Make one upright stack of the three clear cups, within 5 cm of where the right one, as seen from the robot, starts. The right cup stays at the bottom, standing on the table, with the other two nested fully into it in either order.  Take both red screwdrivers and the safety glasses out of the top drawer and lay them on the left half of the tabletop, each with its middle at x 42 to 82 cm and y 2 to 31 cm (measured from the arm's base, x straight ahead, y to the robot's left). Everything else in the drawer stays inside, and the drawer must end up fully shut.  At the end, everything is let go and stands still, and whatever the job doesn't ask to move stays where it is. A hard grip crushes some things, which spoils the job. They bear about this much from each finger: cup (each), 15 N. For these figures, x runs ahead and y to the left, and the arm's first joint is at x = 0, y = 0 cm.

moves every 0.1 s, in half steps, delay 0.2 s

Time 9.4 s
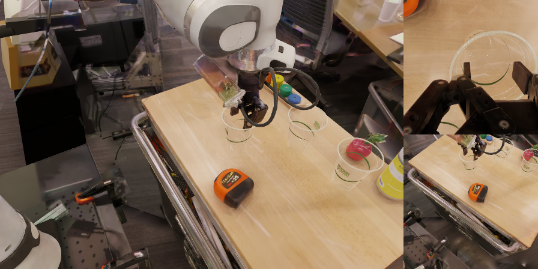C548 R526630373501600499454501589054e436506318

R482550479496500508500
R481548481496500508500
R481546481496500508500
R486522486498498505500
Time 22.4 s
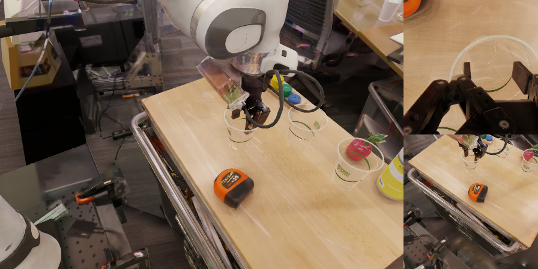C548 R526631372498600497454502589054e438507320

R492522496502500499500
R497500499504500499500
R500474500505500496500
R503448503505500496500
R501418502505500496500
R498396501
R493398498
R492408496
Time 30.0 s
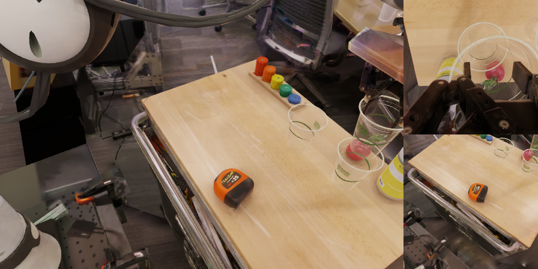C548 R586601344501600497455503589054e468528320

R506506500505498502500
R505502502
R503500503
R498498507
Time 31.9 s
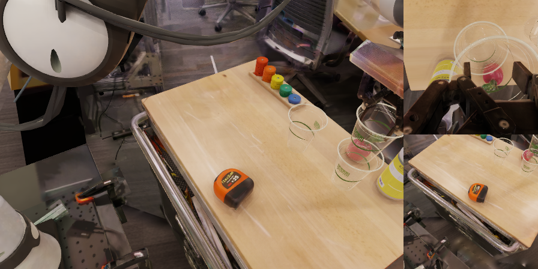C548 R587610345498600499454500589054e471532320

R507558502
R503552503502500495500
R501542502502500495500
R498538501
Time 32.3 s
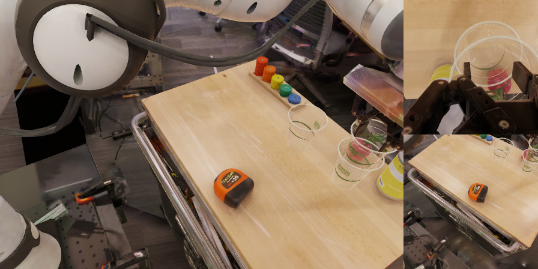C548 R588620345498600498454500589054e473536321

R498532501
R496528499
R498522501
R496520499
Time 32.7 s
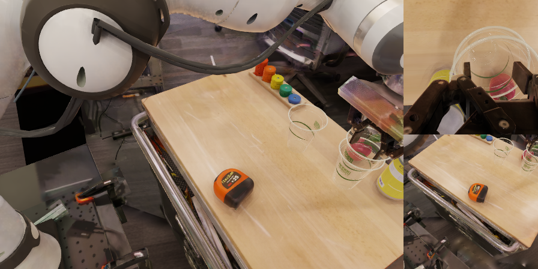C548 R588625345498600498454501589054e473536321

R496520499
R496522499
R494522500
R494516500
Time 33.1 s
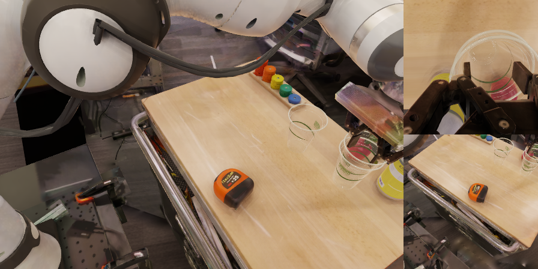C548 R588627344498600498454501589054e473536321

R496512501
R496506501502500495493
R498502501502500495493
R496502501503500497495
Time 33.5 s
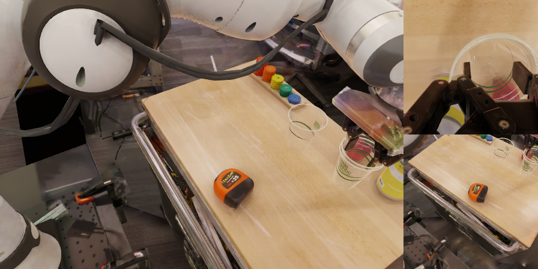C548 R587629344498600498454501589052e473536321

R496502501
R494500500
R500500500500500500500
R500500500
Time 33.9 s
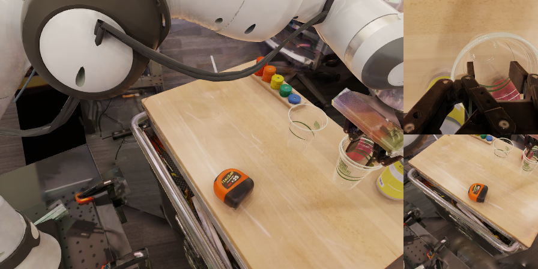C548 R588630345499600499455500589047e473536321

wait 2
R501472502
R500444500
R495414508500498500500
R486394515
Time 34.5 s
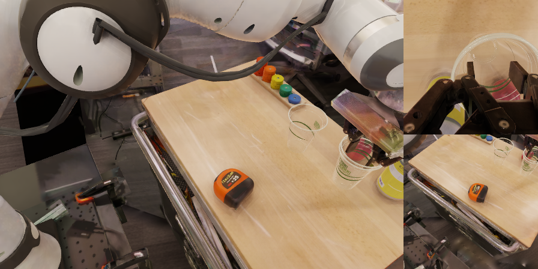C548 R588628345500600500455500589047e472535321

R466414536
R451444554
R440474564
R431496567495504504508
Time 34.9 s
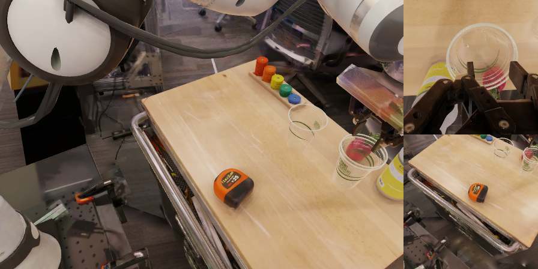C548 R586615349501600502453499588047e469530322

R426504567494504502508
R429504564494504500505
R448500540494504500500
R455500533493504498500
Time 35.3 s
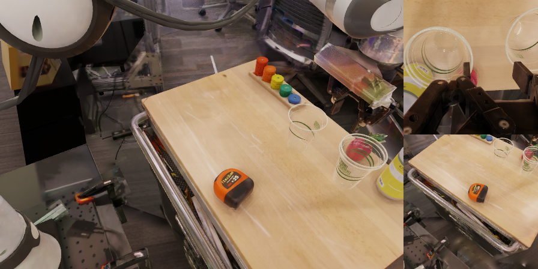C548 R577615362499600502452498588055e464526325

R461500529495506498500
R463502528495506498500
R467504527495504498500
R472502523495504498500
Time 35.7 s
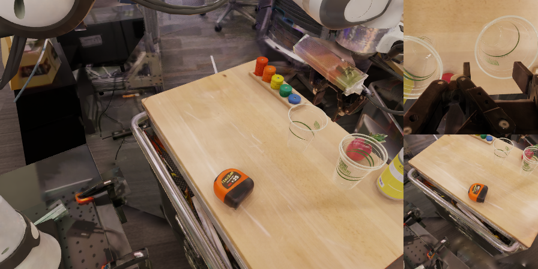C548 R570615369499600502452498588055e460523326

R481508513495504498500
R489510504495504498500
R493514498495504498500
R497516497495506498500
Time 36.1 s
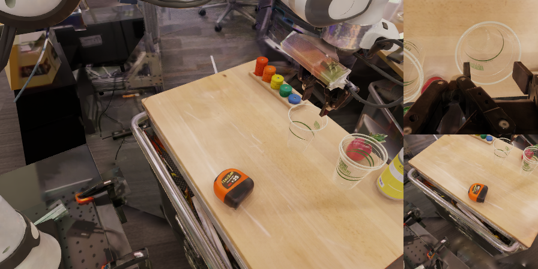C548 R566617373499600502452498588055e459522327

R497516499495506498500
R496514501495504498500
R499510503495504498500
R500506500494504496500
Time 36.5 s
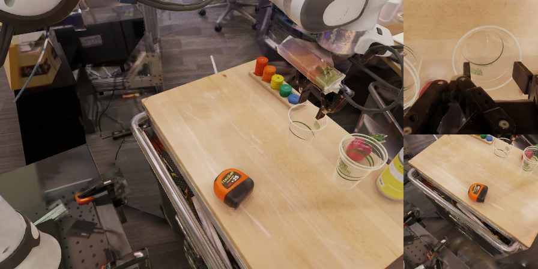C548 R565619373499600502453497588055e458522327

R504502499494504496500
R505500496495504498500
R505498496495504498500
R505498496495504498500
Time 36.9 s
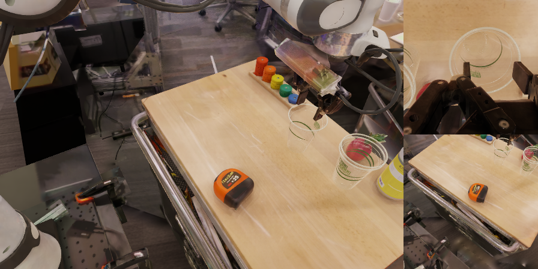C548 R565620373499600502452498588055e458522328

R503498497495504498500
R502496499
R503496501
hold
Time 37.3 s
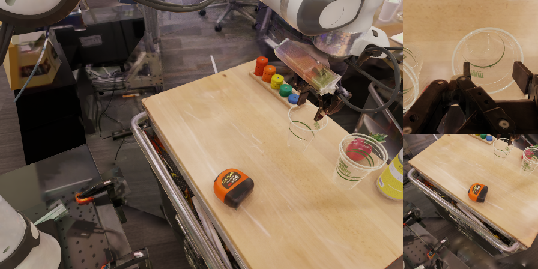C548 R565620373500600500454500589055e458522328

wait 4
R504518501
R506536500
R509550501
R509562501
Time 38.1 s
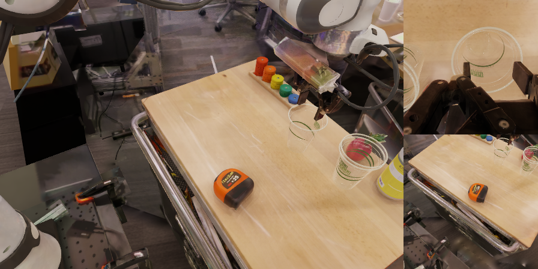C548 R565620373500600499454501589055e458522328

R506566500
R504564501
R499560498501500502500
R495554498499500504500
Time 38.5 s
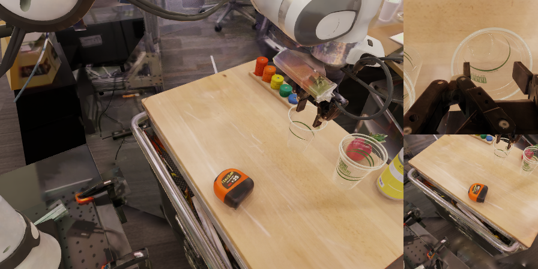C548 R566628373500600499454501589055e460524329

R493552498
R490554497499500504500
R490552497
R493550498
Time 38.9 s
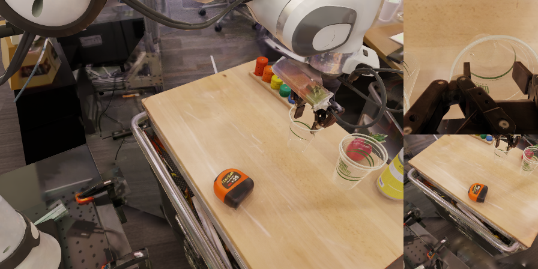C548 R566631372500600498454502589054e461525330

R498524501501500502500
R503500503503500501500
R505470502
R506440504504500499500
R503400503
R497368499
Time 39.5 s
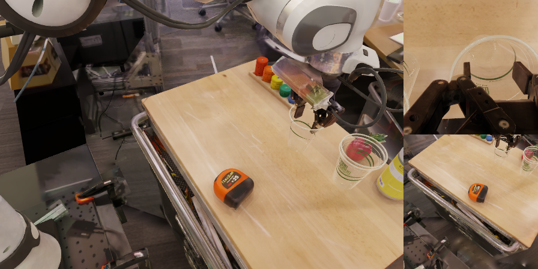C548 R567629373501600499454502589054e460524329

R498352488
R503348478
R526374448
R545398424
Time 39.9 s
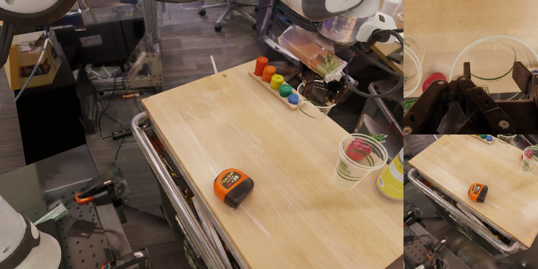C548 R567608374502600500454501589054e458521327

R559442411
R566476411498496505500
R566500419498494505500
R550514450500494506500
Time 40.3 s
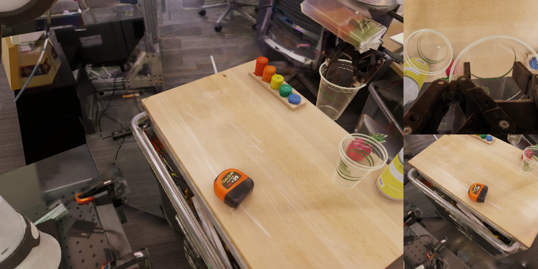C548 R574593361502600500457501590054e458520323

R547518460500492506500
R544514467502492506500
R542510468502494506500
R537508468504494505500
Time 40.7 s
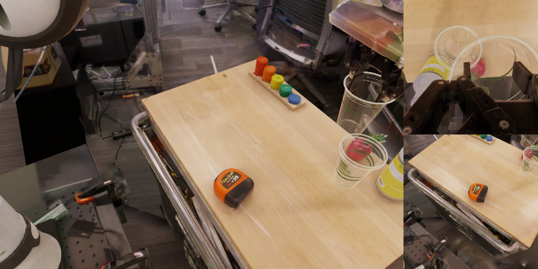C548 R581594352502600498456503590054e463524321

R533508473504494505500
R524508483504494505500
R518514491504494505500
R514520497504494505500
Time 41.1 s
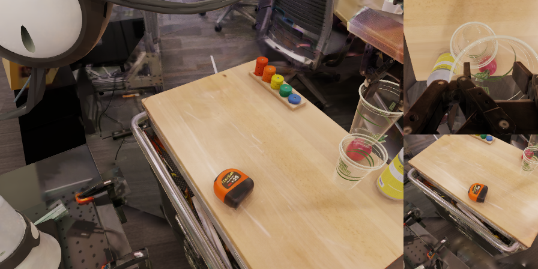C548 R585594346502600498457503590054e467527320

R510524498504494505500
R510524498504494505500
R511524496506494504500
R513524495505494502500
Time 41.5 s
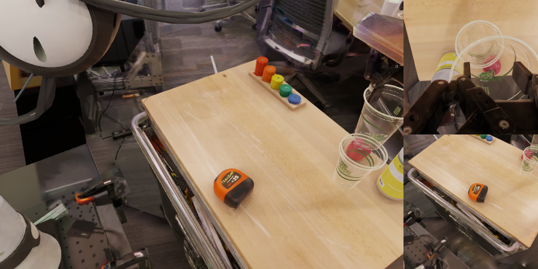C548 R586596345501600497457503590054e468529320

R512520498505494502500
R511516500505494502500
R510512505504494501500
R510510505504494501500
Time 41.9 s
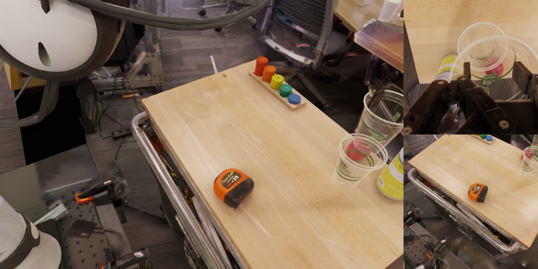C548 R587598344500600497457503590054e469529319

R510508505504494501500
R510508505504494501500
R510508505504494501500
R508508504
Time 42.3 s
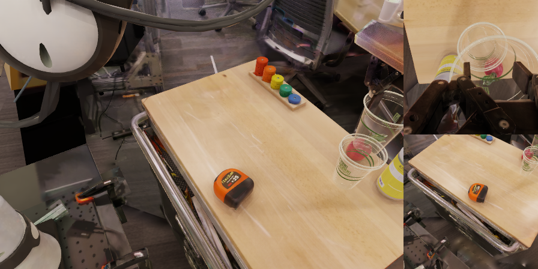C548 R587598344500600498455502589054e469530320

R505504502
hold
hold
R497498499
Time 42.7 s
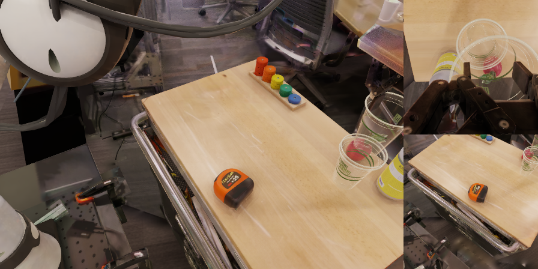C548 R588599345500600500454500589054e470531320

R495498498
R495500498
R495500498
R495500498
R495500498
R496500499
R496500499
R496500499
R496500499
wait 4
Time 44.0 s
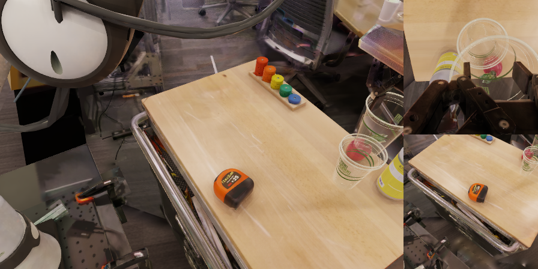C548 R588599345500600500454500589054e471532320

hold
R501524504
R507550508
R510576511
R518594515
R520576514
R517572513
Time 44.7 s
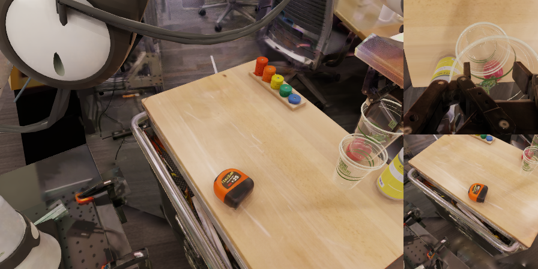C548 R588607345498600500454499589054e471533320

R515562512
R512556510
R510546511
R510540509
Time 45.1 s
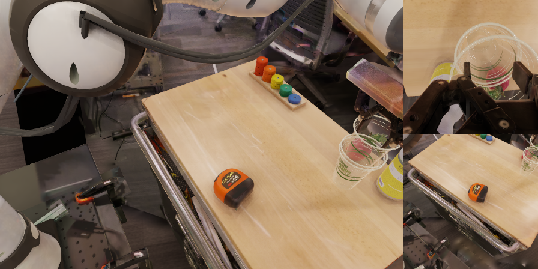C548 R588617345498600499454499589054e473535321

R508534510
R508532510
R508526510
R508524510
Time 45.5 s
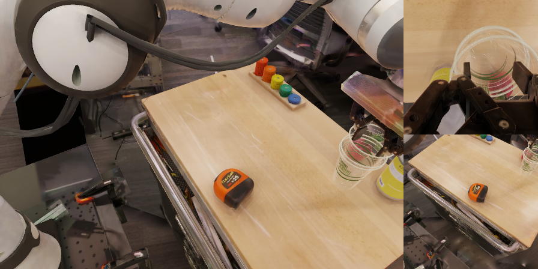C548 R588622344498600499454499589054e473535321

R505524509
R505524509
R503524509
R505518509
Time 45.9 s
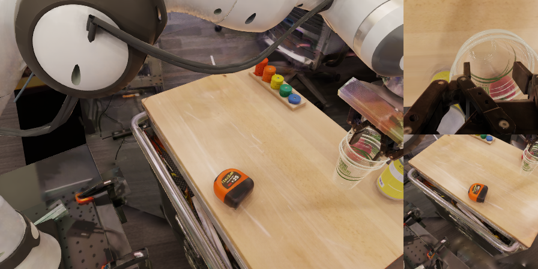C548 R588624344498600499454500589054e473535321

R506512511
R508506510501500496492
R508504512501500496492
R508504512501500496495
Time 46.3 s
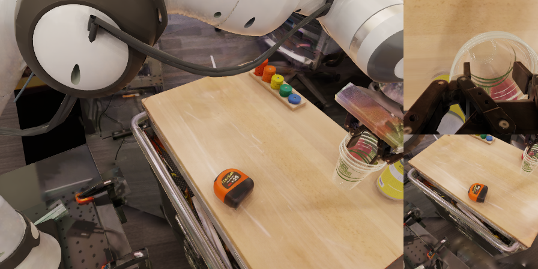C548 R587626344498600499454500589052e473535321

R506504511
R505504507
R500500500
R500500500
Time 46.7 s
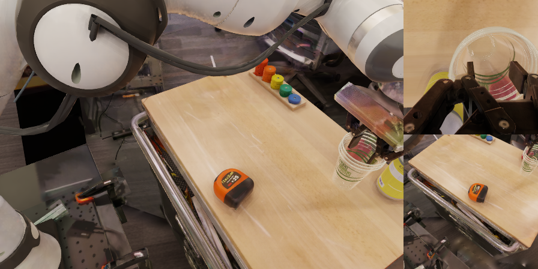C548 R588626345499600500454500589047e473535321

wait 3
R499468498
R499438498
R484410504
R467392508498504501500
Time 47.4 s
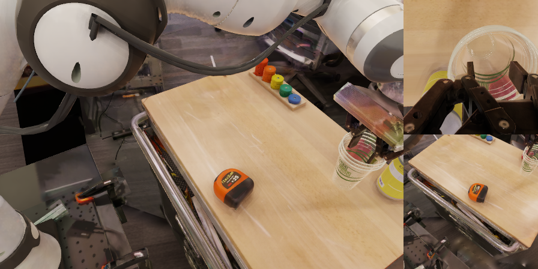C548 R589625346500600500454500589047e472534321

R438420516496510499500
R414456520493512498500
R395490521490514497500
R412506508490512497500
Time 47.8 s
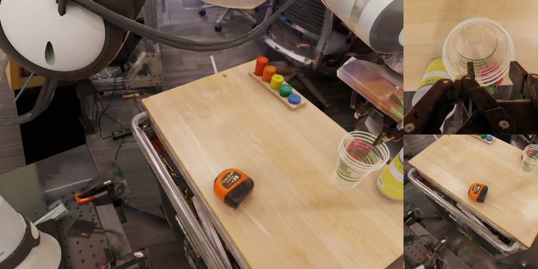C548 R585613350502600501456500590047e467528321

R410510505490512497500
R409510501492514495500
R403510503491514493500
R417504500492512495500
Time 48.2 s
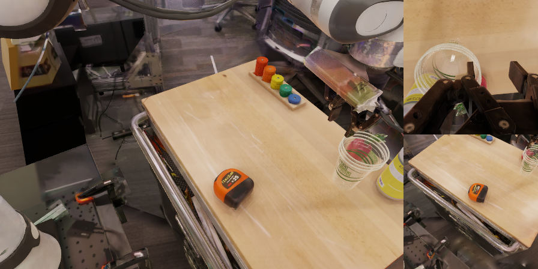C548 R573615355504600499461503592047e458520322

R413504506494512494500
R413504506493512492500
R407506508493514492500
R423502504493512492500
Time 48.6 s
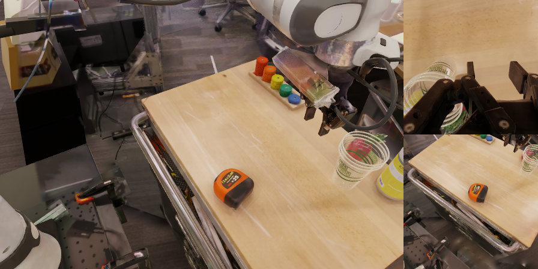C548 R562617358506600497466505594047e450514322

R422502507493512492500
R420502508493512492500
R412506510493514492500
R430502506495512491500
